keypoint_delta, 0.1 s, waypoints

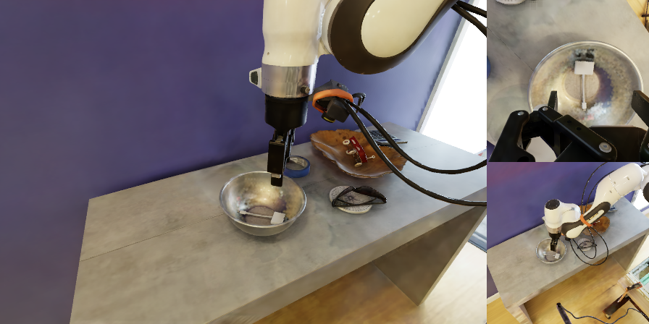R 72 282 406, 1 100 0, -31 0 -95, 88. Camera 425, -1 53 85, 100 2 0

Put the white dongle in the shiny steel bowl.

R498502499502500506497501498
